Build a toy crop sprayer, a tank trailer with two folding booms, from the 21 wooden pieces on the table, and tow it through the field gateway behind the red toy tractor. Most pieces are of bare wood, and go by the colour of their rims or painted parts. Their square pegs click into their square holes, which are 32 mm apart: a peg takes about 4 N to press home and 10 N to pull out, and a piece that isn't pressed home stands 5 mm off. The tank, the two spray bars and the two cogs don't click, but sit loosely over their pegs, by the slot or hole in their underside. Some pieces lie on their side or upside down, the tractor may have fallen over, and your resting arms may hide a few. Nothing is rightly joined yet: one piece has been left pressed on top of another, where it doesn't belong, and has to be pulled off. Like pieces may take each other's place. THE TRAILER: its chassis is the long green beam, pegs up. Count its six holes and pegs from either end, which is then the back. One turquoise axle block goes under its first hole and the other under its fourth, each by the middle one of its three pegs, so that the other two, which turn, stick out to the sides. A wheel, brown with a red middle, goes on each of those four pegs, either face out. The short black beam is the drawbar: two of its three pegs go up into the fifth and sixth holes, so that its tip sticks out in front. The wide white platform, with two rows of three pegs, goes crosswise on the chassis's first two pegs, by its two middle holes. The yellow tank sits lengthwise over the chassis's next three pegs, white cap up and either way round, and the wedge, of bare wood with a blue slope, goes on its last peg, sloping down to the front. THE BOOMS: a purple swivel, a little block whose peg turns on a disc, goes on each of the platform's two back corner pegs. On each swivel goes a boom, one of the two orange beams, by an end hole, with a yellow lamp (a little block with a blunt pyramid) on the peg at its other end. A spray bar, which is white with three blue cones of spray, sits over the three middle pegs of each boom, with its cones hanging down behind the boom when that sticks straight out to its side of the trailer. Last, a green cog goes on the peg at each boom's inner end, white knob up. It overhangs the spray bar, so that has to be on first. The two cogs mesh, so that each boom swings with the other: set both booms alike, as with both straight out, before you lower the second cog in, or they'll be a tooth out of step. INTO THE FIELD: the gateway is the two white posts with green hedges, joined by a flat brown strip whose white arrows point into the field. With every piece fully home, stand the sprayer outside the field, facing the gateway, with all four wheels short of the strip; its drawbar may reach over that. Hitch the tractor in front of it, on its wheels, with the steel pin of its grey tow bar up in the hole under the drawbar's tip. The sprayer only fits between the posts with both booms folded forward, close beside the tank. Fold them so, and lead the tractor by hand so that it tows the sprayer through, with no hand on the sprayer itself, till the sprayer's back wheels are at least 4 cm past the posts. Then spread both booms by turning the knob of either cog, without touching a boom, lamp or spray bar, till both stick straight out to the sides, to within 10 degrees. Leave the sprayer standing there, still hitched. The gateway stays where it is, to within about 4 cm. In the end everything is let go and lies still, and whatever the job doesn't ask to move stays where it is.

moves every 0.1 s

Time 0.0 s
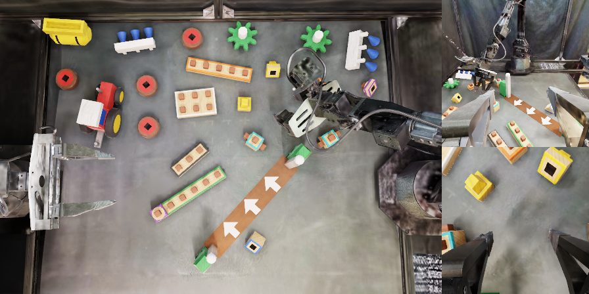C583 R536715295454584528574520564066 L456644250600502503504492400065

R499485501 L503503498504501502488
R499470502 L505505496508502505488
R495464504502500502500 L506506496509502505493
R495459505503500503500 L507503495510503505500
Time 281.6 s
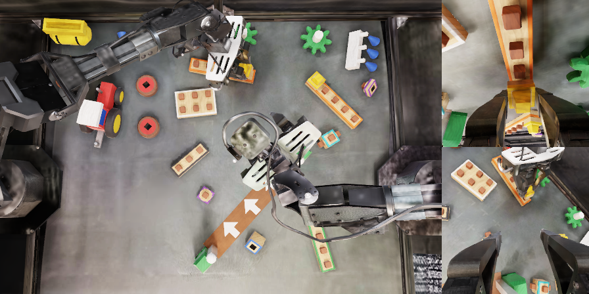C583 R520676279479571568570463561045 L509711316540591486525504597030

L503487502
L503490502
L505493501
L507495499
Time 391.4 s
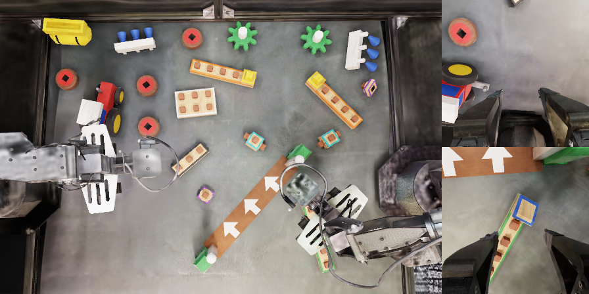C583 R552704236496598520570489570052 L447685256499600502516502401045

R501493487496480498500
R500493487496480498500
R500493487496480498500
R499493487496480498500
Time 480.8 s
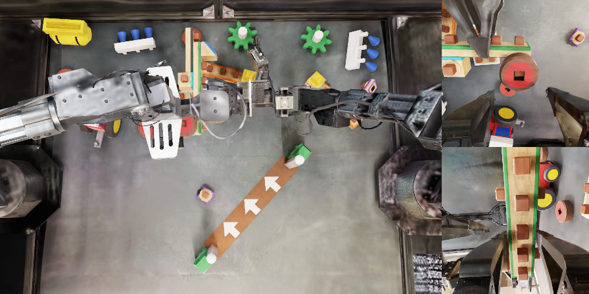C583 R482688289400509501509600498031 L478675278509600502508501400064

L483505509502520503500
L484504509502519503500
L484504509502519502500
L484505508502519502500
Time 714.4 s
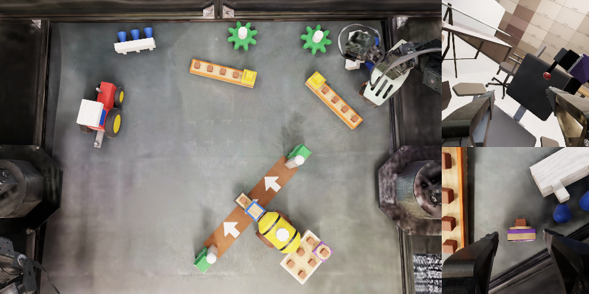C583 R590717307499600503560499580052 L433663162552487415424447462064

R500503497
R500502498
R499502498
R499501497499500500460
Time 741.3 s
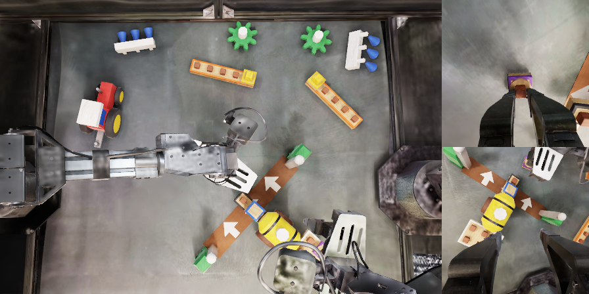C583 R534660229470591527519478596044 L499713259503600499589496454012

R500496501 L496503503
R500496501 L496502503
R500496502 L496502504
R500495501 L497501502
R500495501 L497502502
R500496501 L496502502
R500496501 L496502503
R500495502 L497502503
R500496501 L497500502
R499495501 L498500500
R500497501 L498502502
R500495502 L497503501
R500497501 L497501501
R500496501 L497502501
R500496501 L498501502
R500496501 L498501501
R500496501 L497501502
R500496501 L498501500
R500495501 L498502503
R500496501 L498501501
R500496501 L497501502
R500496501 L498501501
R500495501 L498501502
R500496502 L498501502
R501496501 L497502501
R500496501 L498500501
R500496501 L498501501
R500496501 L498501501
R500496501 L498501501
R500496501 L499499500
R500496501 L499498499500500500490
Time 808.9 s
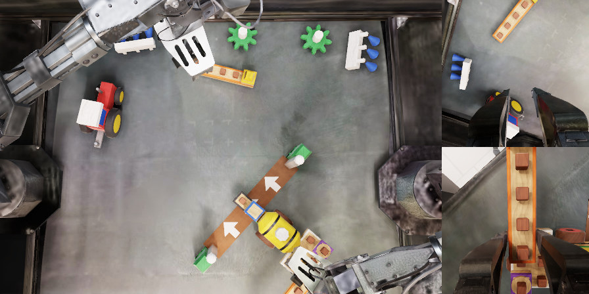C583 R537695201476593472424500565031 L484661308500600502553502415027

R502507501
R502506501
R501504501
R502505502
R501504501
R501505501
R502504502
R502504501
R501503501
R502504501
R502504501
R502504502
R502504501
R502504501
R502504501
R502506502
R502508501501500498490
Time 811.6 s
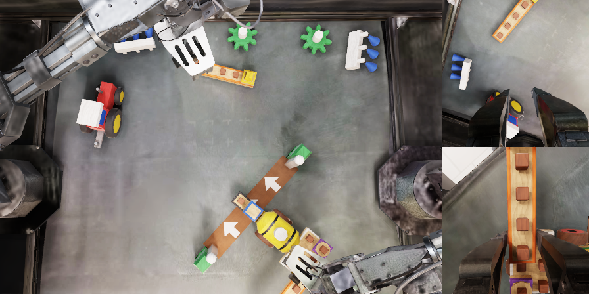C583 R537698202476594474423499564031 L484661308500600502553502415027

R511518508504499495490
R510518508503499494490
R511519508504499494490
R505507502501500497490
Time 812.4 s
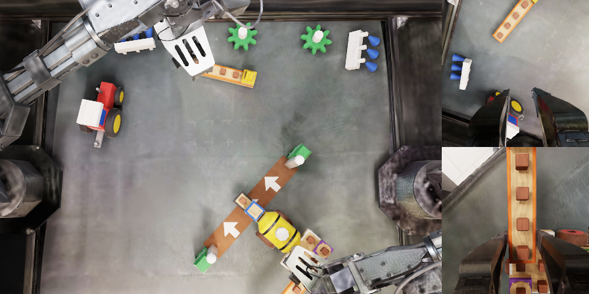C583 R537698201477593473424500564031 L484661308500600502553502415027

hold
hold
hold
hold
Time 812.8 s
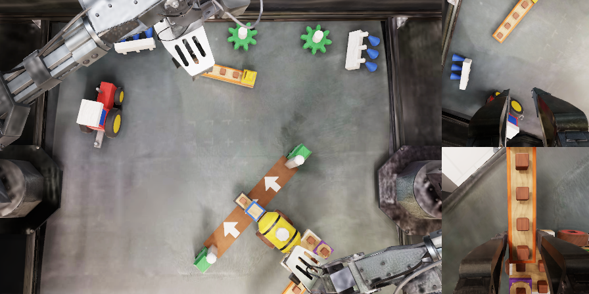C583 R537698201476593472424500565031 L484661308500600502553502415027

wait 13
R500500500501500500516 L486497504500497501500
R500500500500500500516 L472493507500495501500
R500500500500499500513 L472492509500494500500
R499487502 L468490509501493499500
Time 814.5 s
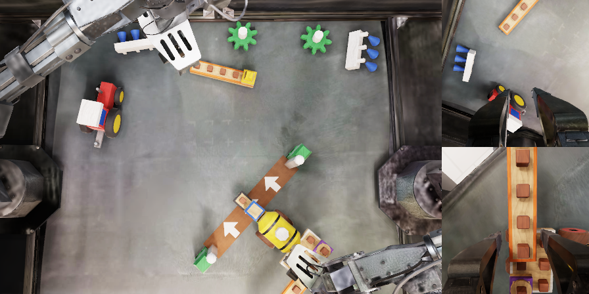C583 R538698202478594473424501565045 L477660310499600502556502417027

R500474505500501501500 L464492506500493500500
R498465506499502502500 L461490506500492499500
R486465509499504503508 L459492505500492499500
R475468513499507502508 L457493503500491499500
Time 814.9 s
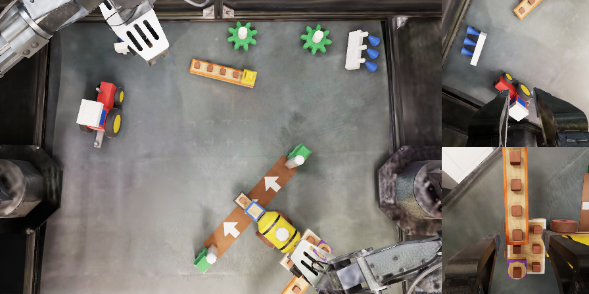C583 R537689205477594474426501567050 L464657312500600502563502423027

R469472515500509501505 L459494501500492500500
R466478517500510501500 L460497499500492500500
R464484519500510500500 L459500497500492500500
R463487521500510500500 L460502497500492500500
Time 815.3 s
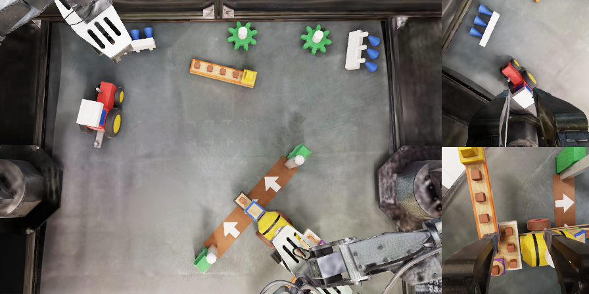C583 R528684211475594476433501574052 L452656312500600502569502428027

R463488524500511501500 L460504495499491500500
R463489526500511501500 L460506493499491501500
R465491524500510501500 L461506491499492501500
R466491528500510501500 L461509489498492501500
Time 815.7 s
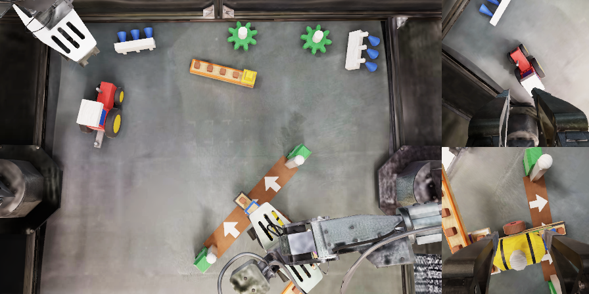C583 R518682220474594480443501582052 L438656310500600502575502434027

R467492529500510501500 L461511488499492501500
R468491530500511502500 L462512489499492501500
R469492530501510502500 L468512489499492501500
R471492532500510501500 L473512489498493501500
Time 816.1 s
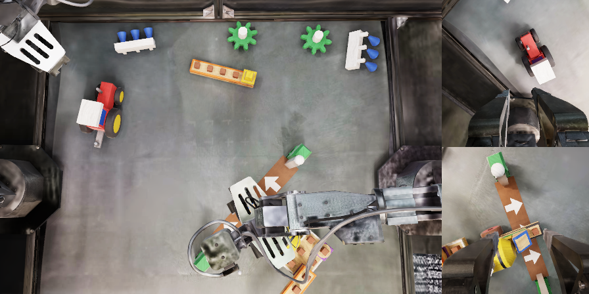C583 R508681231472595484454501589052 L425658306500600502581501442027

R472493532500510501500 L476512489498494501500
R474493535500510501500 L485510493498496501500
R475492535500510502500 L493509497
R476493535501510502500 L498506500
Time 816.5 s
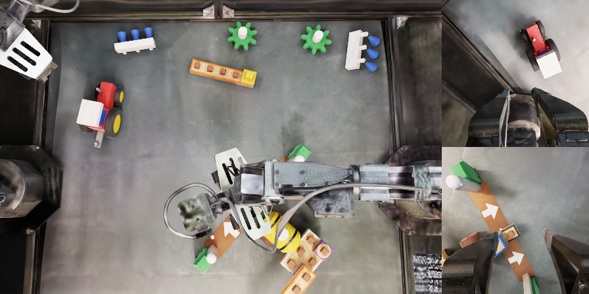C583 R500681245471595488467502594052 L419660303500600502584501445027

R477493537501510502500 L499506501
R479493538501510501500 L499506501
R480493537500510501500 L499506500
R482493538501509502500 L499506500
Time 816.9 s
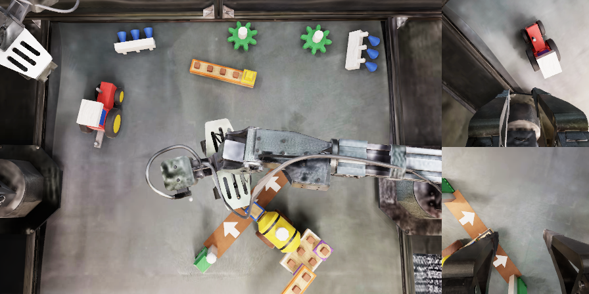C583 R495681257472596492477502597052 L419660303500600502584501445027

R483493539501509502500 L499505500
R484493539501510502500 L500506500
R486493541501510502500 L499506500
R488494541501509502500 L499506500
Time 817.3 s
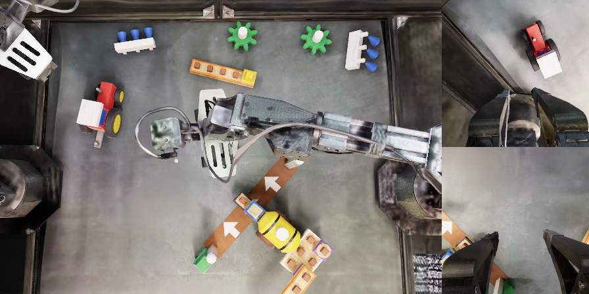C583 R491682270472596496488501599052 L419660303500600502584501445027

R489494541501509502500 L499505500
R490492541501510503500 L499505500
R491494541501510503500 L500505500
R493496541501509502500 L499506501
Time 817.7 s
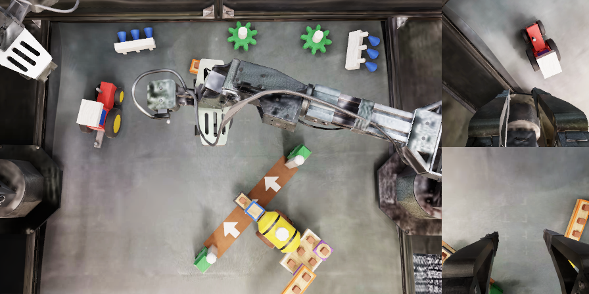C583 R489684285472596499500501600052 L419660303500600502584501445027

R494498540501509502500 L499505500
R495503541501509502500 L500506500
R496504539502508502500 L500505500
R497509535502507502500 L499506500
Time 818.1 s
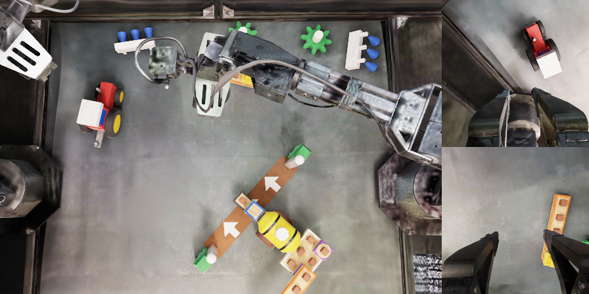C583 R490688299474596502511501599052 L419660303500600502584501445027

R497512533502507502500 L500506500
R497513534502507502500 L499505500
R498515532501507502500 L500505500
R498513529502506503500 L500505500
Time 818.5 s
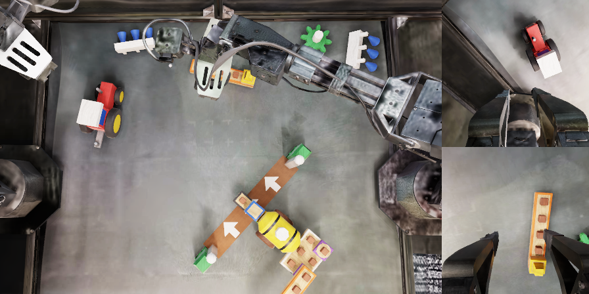C583 R491697311475597504520501598052 L419660303500600502584501445027

R498510526502506503500 L500505501
R497506521502505503500 L500505500
R496500512502503503500 L500506500
R494500510502502503500 L499505500
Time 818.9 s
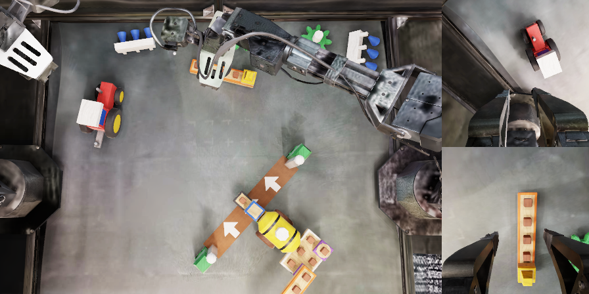C583 R493702317475597506525500597052 L419660303500600502584501445027

R494500507502501503500 L499504500
R494501507502501503500 L500503500
R495500506 L500503500
R495501505 L499503501
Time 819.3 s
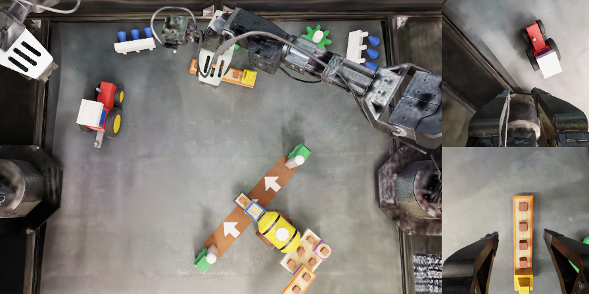C583 R492705319475596507526500597052 L419660303500600502584501445027

R497501504501501501500 L500503500
R496501503 L500503500
R496500503 L500503500
R495497504 L500503500
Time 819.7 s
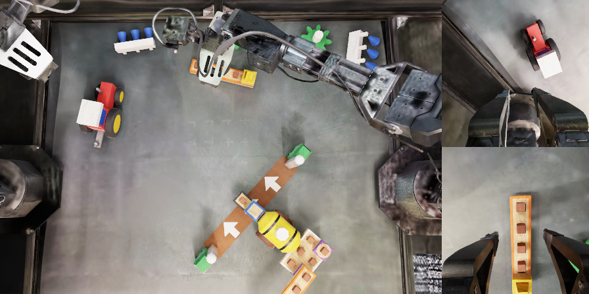C583 R492708320475597507527500596052 L418660303500600502584501446027

R495494503 L499503501
R496493502 L499503500
R495492502 L500503500
R495491502 L500503501
R495491502 L500503501
R495491502 L500503500
R495491501 L500503500
R496491502 L499503500
R495490501 L500502500
R495491501 L500503500
R495491502 L499503500
R496491502 L500503500
R496491502 L500502500
R495491502 L499503500
R496492502 L499503500
R491498501501500503500 L500503500
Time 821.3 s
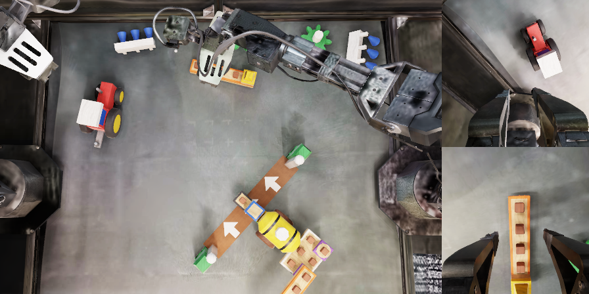C583 R492709320475597507527500596052 L418660303499600501584501446027

R485503500502499504500 L500503500
R484507499502499504500 L499503500
R485505500502499504500 L500503500
R486501501502499504500 L500503500
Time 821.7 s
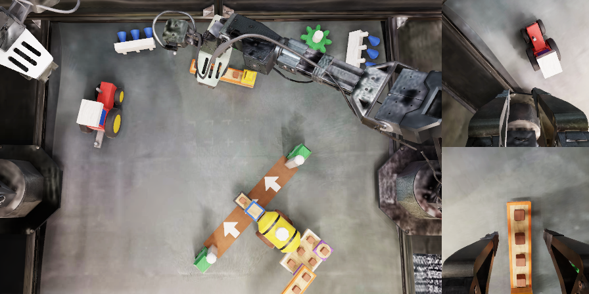C583 R491714321475596507528500596052 L418660303499600501584501446027

R486499499502499503500 L500502500
R487495499502499503500 L499503501
R488495499502499503500 L500503501
R488494499502499503500 L500503500
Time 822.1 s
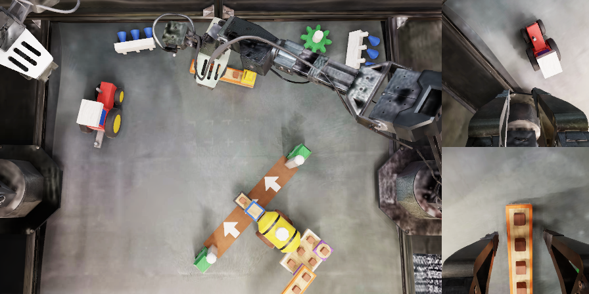C583 R490717321475597507528501596052 L418660303499600501584501446027

R487496499502498503500 L500503500
R487496498502498503500 L499502500
R488493498502499504500 L500503501
R488489498502499504500 L500502501
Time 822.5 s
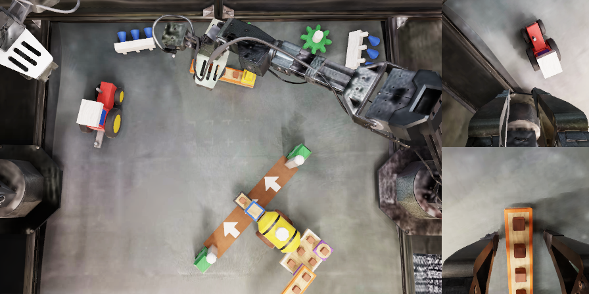C583 R490719322475596507528501596052 L418660303499600501584501446027

R489487498502499503500 L500503500
R490489496502498502500 L500503500
R489488497502498503500 L500503501
R490488497502498503500 L500503500
R490487498502499503500 L500503500
R490489497501499503500 L500503500
R490488498502499503500 L500503500
R490488498502498503500 L500503500
R490489498502498503500 L500502500
R490488498502499503500 L500502500
R490488498502498503500 L500503500
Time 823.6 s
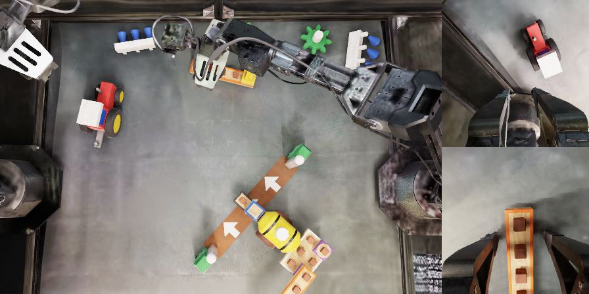C583 R489720322475596507528501596052 L418660303499600501584501446027

R490489498502498503460 L500503500
R490488498502499503460 L500503501
R491489497502499503461 L500503500
R491488498502499503469 L499503500
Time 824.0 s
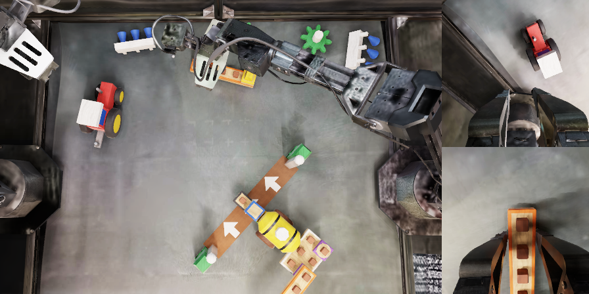C583 R489720322474596507528501596031 L418661303499600501584501446027

R490488498502498503470
R490487498502498503470
R491488498502499503490
R490488498502499503490
R491488498502499503490
R491489498502498503490
R490489498502498503490
R491488498502499503490
R491489498502499503490
R490488498502499503490
R490488497502498503490
R491488498502498503490
R491489498502499503490
R490488498502499503490
R491487499502499503490
R491489497502499503490
R490488497502498503490
R490487498502498503490
R491488497502499503490
R491489498502499503490
R491487497502499503490
R491488497502499503490
R491488498502499503490
R491487497502498503490
R491489498502498502490
R492489497502499502490
R491489497502499503490
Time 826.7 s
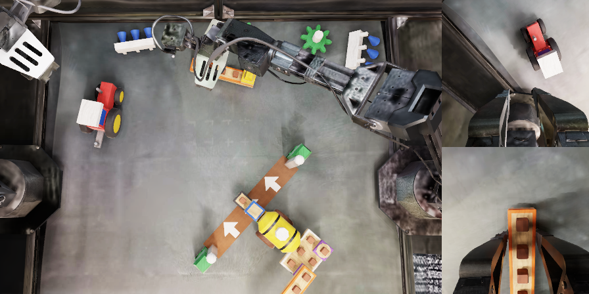C583 R489720322474596507528501596031 L418661303499600501584501446027

R490487497502498503490
R491489497502498502490
R491488497502499503490
R490488498502499503490
R491488497502498503490
R491488497502499503490
R492489498502499503490
R492469500502499503490
R495453501
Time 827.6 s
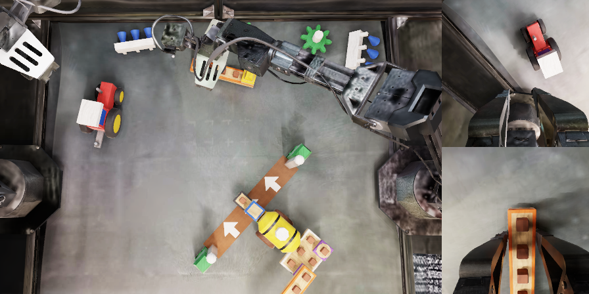C583 R489719322475597507528501596031 L418661303499600501584501446027

R493433501502500503490
R491415503504500505490
R490414489504498505490
R491417476503495505490
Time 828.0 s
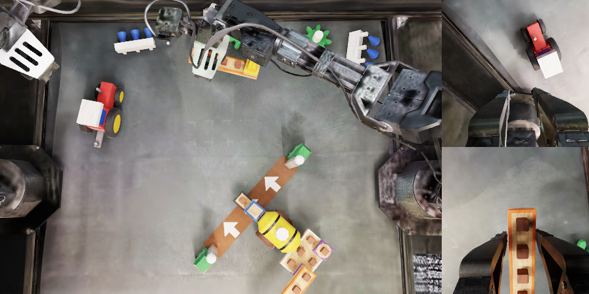C583 R490701320477597505527501596031 L418661303499600501584501446027

R490436463503492505490
R489452455503491504490
R490465452502491504490
R494474466502493503490
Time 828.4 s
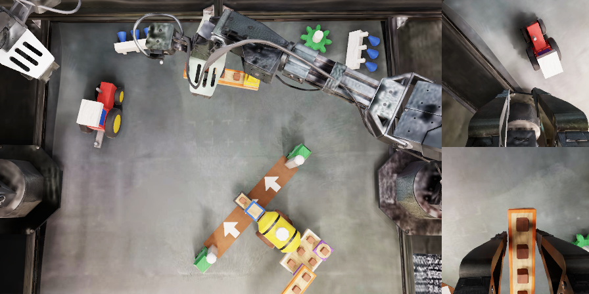C583 R488691307476597504518501598031 L418661303499600500584501446027

R496476469502494504490
R497474465502493504490
R498473459502492504490
R496475467502493504490
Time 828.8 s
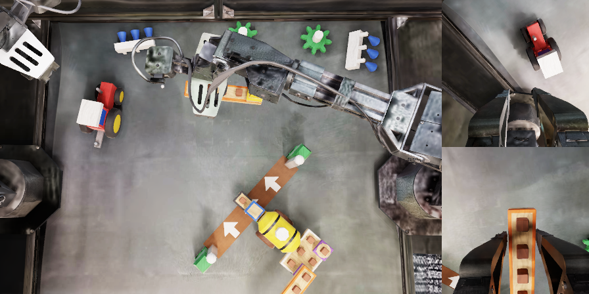C583 R489688297476597502512501599031 L418661303499600500584501446027

R497477466502493505490
R500478464502493504490
R502476458501491504490
R499479466501493504490
